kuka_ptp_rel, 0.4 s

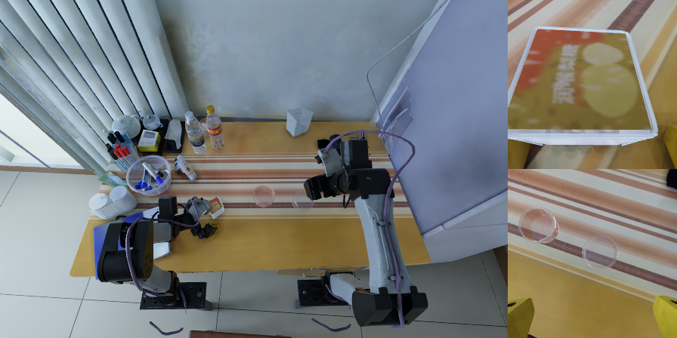R joints 1 72 81 -72 -11 -15, 277 -222 257, 44 20 -88, 33 -94 -5, 83. L joints 3 92 20 16 46 43, 275 155 14, 43 -70 -57, -83 -55 5, 90. Camera -80 -13 971, 50 0 -87, -2 -100 -1

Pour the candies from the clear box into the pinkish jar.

R: PTP_REL {A1 5.65, A2 0.35, A3 -5.21, A4 6.48, A5 -3.81, A6 -2.89}
R: GRIP(82.4)
L: PTP_REL {A1 -0.46, A2 1.21, A3 0.59, A4 0.54, A5 0.14, A6 0.19}
L: GRIP(89.8)
